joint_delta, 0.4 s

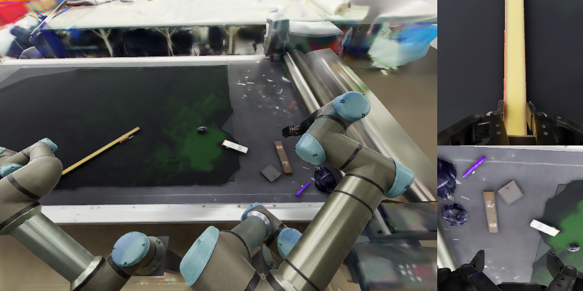R joints 45 -128 111 -95 -69 -42, 374 -356 423, 48 2 -88, -2 100 1, 88. L joints 142 -39 61 -111 -105 277, 436 959 28, 19 -19 -96, -70 -71 0, 33. Camera -109 -38 974, 62 1 -78, -1 -100 -2

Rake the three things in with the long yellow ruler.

L505492490526485526467
